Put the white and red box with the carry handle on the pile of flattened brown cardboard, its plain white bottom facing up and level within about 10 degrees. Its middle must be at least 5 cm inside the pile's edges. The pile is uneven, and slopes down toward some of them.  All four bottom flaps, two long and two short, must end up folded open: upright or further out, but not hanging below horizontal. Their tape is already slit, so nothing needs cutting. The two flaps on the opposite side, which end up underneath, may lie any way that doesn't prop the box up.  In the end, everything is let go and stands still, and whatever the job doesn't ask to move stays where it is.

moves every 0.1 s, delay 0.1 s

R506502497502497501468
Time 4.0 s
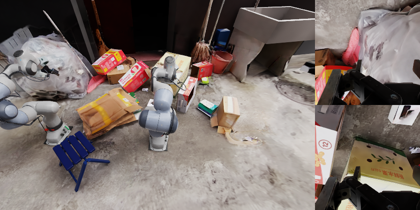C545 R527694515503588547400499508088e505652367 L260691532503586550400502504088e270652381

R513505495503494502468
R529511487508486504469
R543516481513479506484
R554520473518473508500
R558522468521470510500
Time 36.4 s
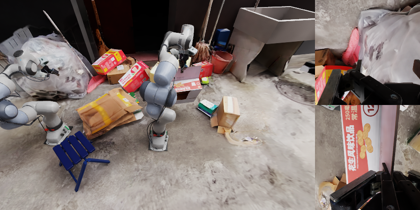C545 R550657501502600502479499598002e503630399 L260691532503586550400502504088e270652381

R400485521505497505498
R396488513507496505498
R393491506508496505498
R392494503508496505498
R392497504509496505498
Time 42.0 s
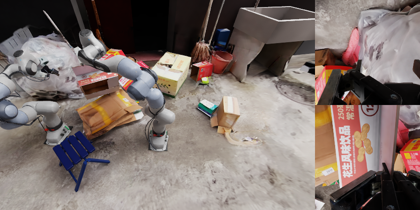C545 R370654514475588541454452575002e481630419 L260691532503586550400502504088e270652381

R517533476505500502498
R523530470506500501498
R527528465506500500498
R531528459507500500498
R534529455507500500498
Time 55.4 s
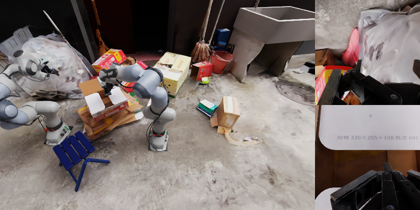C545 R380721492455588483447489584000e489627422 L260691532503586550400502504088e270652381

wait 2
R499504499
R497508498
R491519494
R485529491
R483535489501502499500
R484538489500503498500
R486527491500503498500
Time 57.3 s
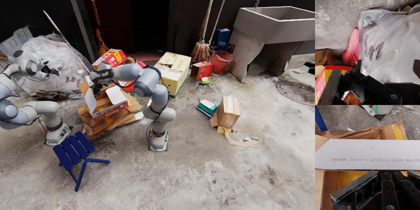C545 R360710477453586481446489583000e488627426 L260691532503586550400502504088e270652381

R457482469502503496500e505502564
R462490477
R455496475495501502500e500512594
R448507472492500503500
R456517477494500500500
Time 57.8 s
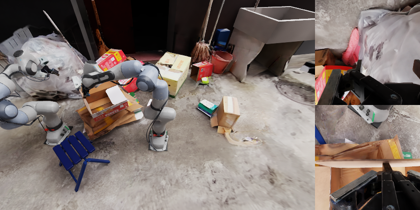C545 R346703467457589490448484584000e487628438 L260691532503586550400502504088e270652381

R466520482497501497500
R496517501504503488500
R522510518512505481500
R547507534519506472500
R562506543524507466500
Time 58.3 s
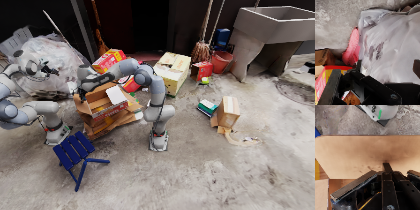C545 R342714465469595490446491583000e480634455 L260691532503586550400502504088e270652381

R570506548527508464500
R572506549528508463500
R567506546527508465500
R561507542525507468500
R543507533520506476500e479510499
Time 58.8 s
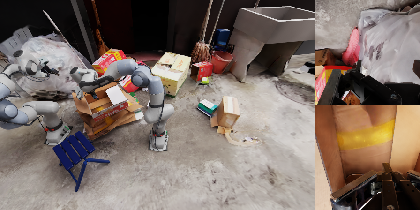C545 R370719482519596522446492584000e475635453 L260691532503586550400502504088e270652381

R529505525515505483500e482509499
R513499516510504491500
R504493510507503496500
R499489506506502500500
R498489505506502501500
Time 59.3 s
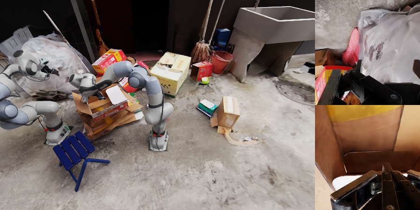C545 R381724489538587531447493584000e470638453 L260691532503586550400502504088e270652381

R498489505505502501500
R498490504505502501500
R498492502504501501500
R499494501
R500497500
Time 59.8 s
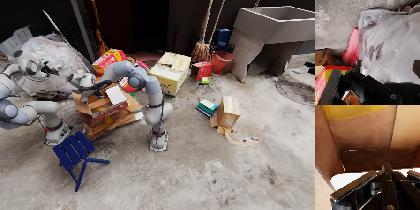C545 R380722490538586534448489585000e470638453 L260691532503586550400502504088e270652381

hold
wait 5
R503504502
R505508504500499499500
R509519508500497499500
R512530512500494499500
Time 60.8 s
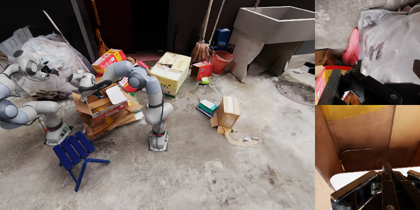C545 R380722491538586535448489585000e470638453 L260691532503586550400502504088e270652381

R514536514500493499500
R517536515500492499500
R517522513499492499500
R516509511499493500500
R515488508500495500500
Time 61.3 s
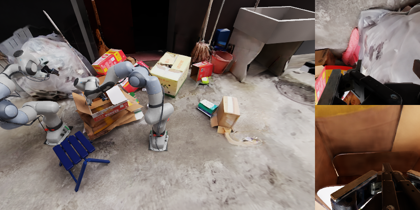C545 R385733496538585536444490582000e472637454 L260691532503586550400502504088e270652381

R515473505500495501500
R517459503500496501500e523480469
R522450501499497500500
R532445505
R540444509
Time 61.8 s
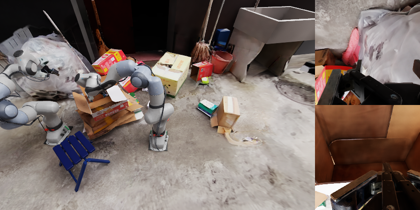C545 R388721499536585539442487581000e477633449 L260691532503586550400502504088e270652381

R548450517
R555457523
R562470529
R566481533497499500500
R564496535497498501500
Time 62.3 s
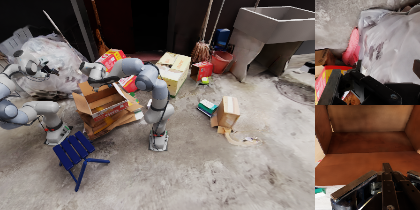C545 R404701508538584539442488581000e488628437 L260691532503586550400502504088e270652381

R562506535498498502500
R550513527498498503500
R540516519498498503500
R524513508497498503500
R513509500497498503500
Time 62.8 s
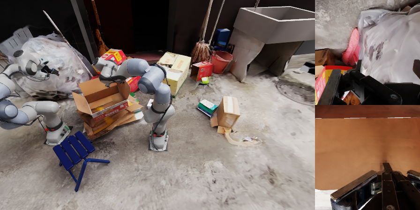C545 R424702522539583539442489581000e495625429 L260691532503586550400502504088e270652381

R505505496497498503500
R502503496497497503500
R501503496497497503500
R501503496497497503500
R502502497498498503500
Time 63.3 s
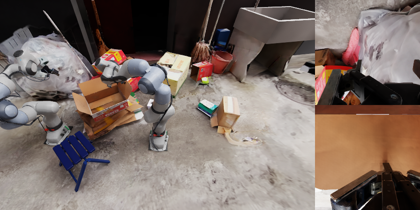C545 R425703522538584539442489581000e496625428 L260691532503586550400502504088e270652381

R503500498
R502500498
hold
hold
R498501500
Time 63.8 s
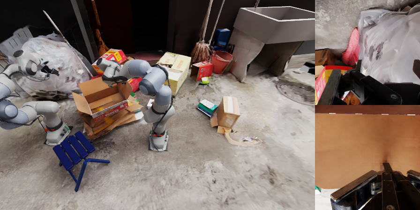C545 R426703522536585538441489580000e497625425 L260691532503586550400502504088e270652381

R498501500
R498501501
R498501501
R498501501
R498501501
R498501501
R497495500
R495488499
R490471496
R486454493
R486441492
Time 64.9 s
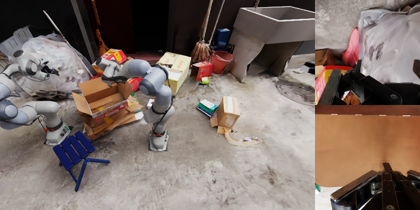C545 R424699521535585539440488579000e497625425 L260691532503586550400502504088e270652381

R487435492497501501500
R498436503491500505540
R509438514486500508540
R523441528481500512540
R532443537478500514540
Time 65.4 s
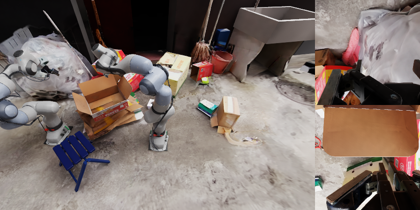C545 R424678520529590532440491580019e498625426 L260691532503586550400502504088e270652381

R527455534481500513540
R518467527484500510540
R504484516490500505538
R496495507493500501526
R493500502496500500514
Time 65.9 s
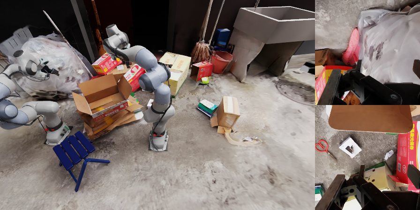C545 R434663531515598515441497581080e499625432 L260691532503586550400502504088e270652381

R495500500497500499500
R496498499
R497497499
R497497500
R499499502
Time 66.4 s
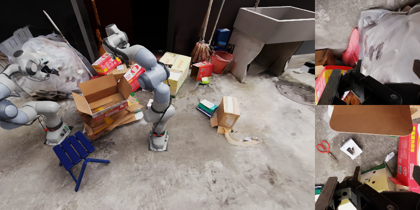C545 R433663530515598513440499580088e497625435 L260691532503586550400502504088e270652381

R500500503
R501501503
R502500502
hold
hold
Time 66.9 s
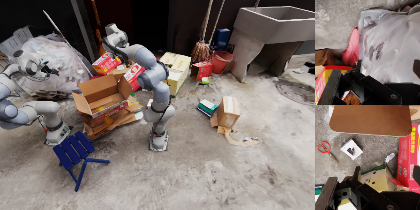C545 R432664531516598511440500580088e497626437 L260691532503586550400502504088e270652381

hold
hold
hold
hold
hold
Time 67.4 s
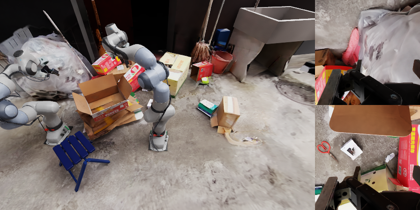C545 R432663531516598511440500580088e497626437 L260691532503586550400502504088e270652381

hold
hold
hold
hold
hold
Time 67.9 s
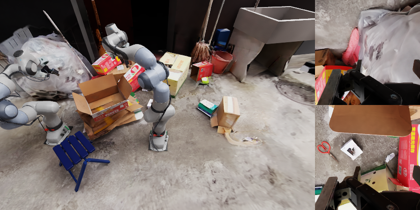C545 R432663531516598511441500581088e497626437 L260691532503586550400502504088e270652381

hold
hold
hold
hold
hold
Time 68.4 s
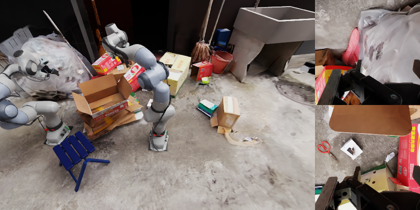C545 R432663531516598512441500581088e497626437 L260691532503586550400502504088e270652381

done
